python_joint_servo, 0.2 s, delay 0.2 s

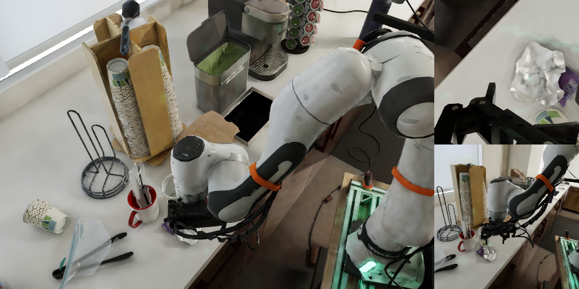R joints -14 13 29 -133 -11 144 86, 504 142 107, 1 1 -100, 89 46 1, 88. Camera 278 530 1026, 23 -57 -79, -93 -38 0
arm.servo_j([-0.236, 0.222, 0.499, -2.322, -0.200, 2.520, 1.493])
arm.gripper.move(0.088)

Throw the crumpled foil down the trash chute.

arm.servo_j([-0.211, 0.275, 0.474, -2.274, -0.234, 2.513, 1.568])
